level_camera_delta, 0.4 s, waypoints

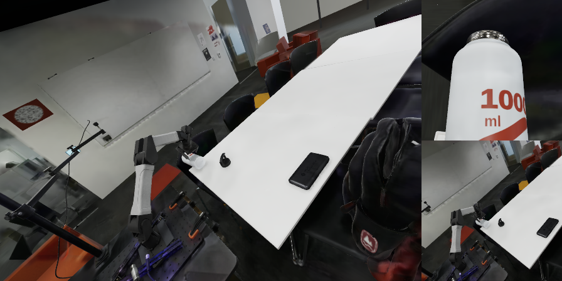R -421 517 891, -46 70 55, 75 -2 66, 71. Camera 618, -24 45 86, 88 47 0

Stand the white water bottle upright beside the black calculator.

R499529494496500501502
